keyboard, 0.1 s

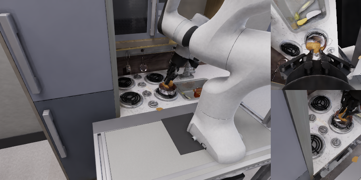R 168 431 717, -35 93 2, -9 -1 -100, 21. Camera 588, 0 57 82, 100 0 0

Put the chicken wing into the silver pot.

> f3 s1 x21
